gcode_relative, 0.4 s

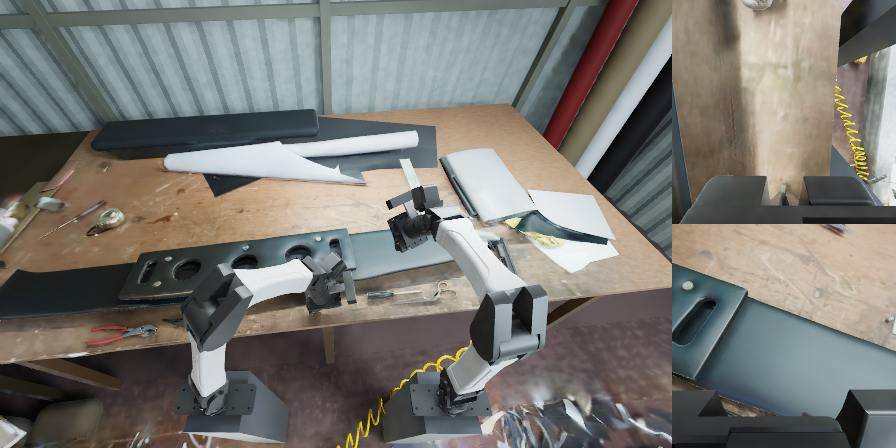R 380 -213 169, 48 28 -83, 50 -87 0, 38. L 243 58 13, 3 -19 -98, -99 -13 -1, 3. Camera -110 -13 872, 63 1 -77, 0 -100 0

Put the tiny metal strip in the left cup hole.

T1 G91 G1 X0.0 Y0.0 Z0.0 A0.0 B0.0 C0.0 S40.5
T2 G91 G1 X-1.2 Y0.9 Z76.9 A-9.6 B-8.6 C0.7 S0.0
